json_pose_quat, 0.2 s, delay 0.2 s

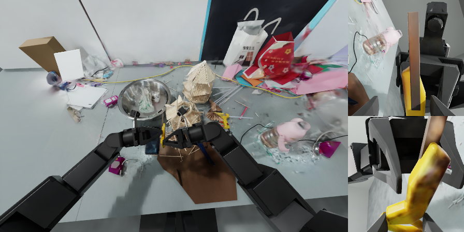R 338 57 247, -16 95 -28, 48 -17 -86, 30. L 376 83 243, 16 -98 6, -41 -1 91, 45. Base. Camera 217 25 650, 49 1 -87, 0 -100 -1
{"right": {"position": [0.338, 0.057, 0.247], "rotation": [0.595, -0.759, -0.247, -0.088], "gripper": 0.030}, "left": {"position": [0.376, 0.083, 0.243], "rotation": [0.697, 0.681, -0.086, 0.209], "gripper": 0.045}, "base": [0.000, 0.000, 0.000]}

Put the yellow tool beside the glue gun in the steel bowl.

{"right": {"position": [0.338, 0.057, 0.246], "rotation": [0.595, -0.760, -0.247, -0.088], "gripper": 0.023}, "left": {"position": [0.377, 0.075, 0.244], "rotation": [0.698, 0.680, -0.087, 0.210]}}
